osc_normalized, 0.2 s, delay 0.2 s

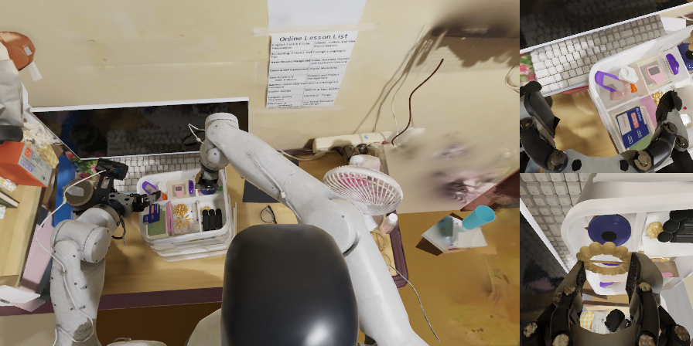R 484 161 279, 4 27 -96, -100 -6 -5, 50. L 450 340 308, 76 -23 -61, -26 -96 3, 120. Camera 44 21 1249, 42 -2 -91, -3 -100 0

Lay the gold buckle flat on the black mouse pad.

[0.003, -0.014, -0.001, -0.004, 0.002, -0.005, 0.85, 0.000, 0.000, 0.000, 0.000, 0.000, 0.000, -1.00]
